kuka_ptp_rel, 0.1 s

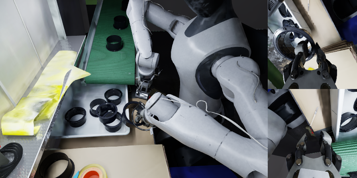R joints 35 -71 -35 -125 24 30 59, 246 -81 167, 2 -9 -100, 90 -44 5, 42. L joints 24 -12 -19 -134 84 -53 -6, 294 151 206, 14 -51 -85, -67 58 -46, 18. Camera 402 628 818, -10 -75 -65, -99 14 0

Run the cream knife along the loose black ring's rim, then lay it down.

R: PTP_REL {A1 -2.69, A2 -0.48, A3 -0.62, A4 1.04, A5 -1.51, A6 1.09, A7 -0.04}
R: GRIP(42.1)
L: PTP_REL {A1 0.20, A2 0.53, A3 0.25, A4 1.28, A5 5.27, A6 2.35, A7 5.83}
L: GRIP(0.0)
